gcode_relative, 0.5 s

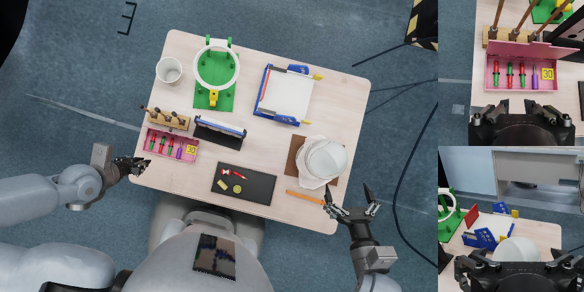R 301 -323 276, 79 23 -57, 27 -96 -1, 103. L 209 271 127, 26 -25 -93, 0 -97 26, 26. Camera 273 36 1138, 4 1 -100, 26 -97 0

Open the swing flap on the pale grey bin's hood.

T1 G91 G1 X12.3 Y5.4 Z-15.4 A1.7 B4.2 C-1.9 S51.7
T2 G91 G1 X-0.7 Y0.0 Z-0.4 A0.0 B0.0 C0.0 S25.9
